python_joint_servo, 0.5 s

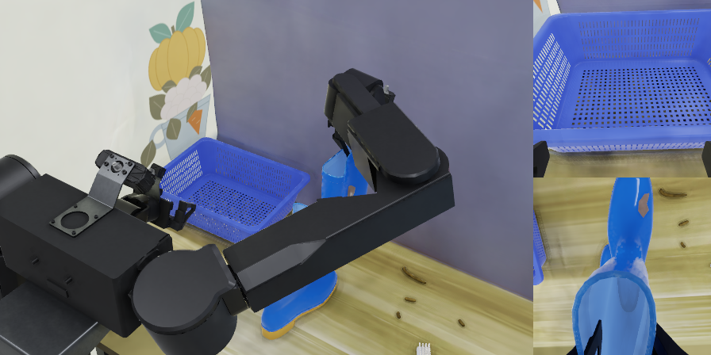R joints -109 31 100 -85 -111 -59 77, 537 -173 364, 17 4 -98, -10 -99 -6, 30. L joints -1 -6 2 113 5 0 -43, 446 241 127, 93 2 -37, 1 -100 -2, 99. Camera -463 -652 1128, 66 46 -60, 57 -82 0
right.servo_j([-1.895, 0.540, 1.749, -1.486, -1.938, -1.024, 1.336])
right.gripper.move(0.030)
left.servo_j([-0.015, -0.101, 0.044, 1.964, 0.094, 0.000, -0.754])
left.gripper.move(0.099)

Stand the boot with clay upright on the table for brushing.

right.servo_j([-1.816, 0.792, 1.787, -1.884, -1.981, -1.067, 1.150])
right.gripper.move(0.000)
